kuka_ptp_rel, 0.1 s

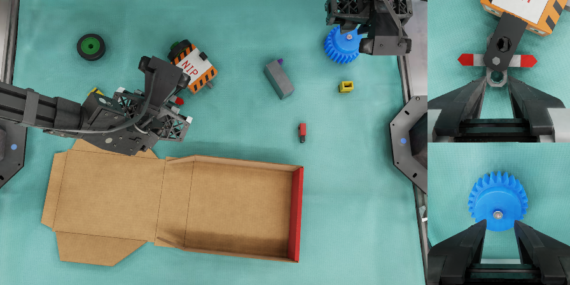R joints -54 -1 40 1 50 -145, 237 -295 71, 1 1 -100, 0 100 1, 31. L joints -4 18 32 49 47 -106, 90 107 23, 55 -9 -83, -37 -92 -15, 24. Camera -160 13 786, 22 -2 -98, -1 -100 2

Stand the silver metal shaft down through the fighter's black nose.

R: PTP_REL {A1 -0.01, A2 0.15, A3 -0.02, A4 0.00, A5 -0.14, A6 -0.01}
R: GRIP(31.6)
L: PTP_REL {A1 0.26, A2 -0.55, A3 0.88, A4 0.81, A5 -1.26, A6 0.90}
L: GRIP(13.9)
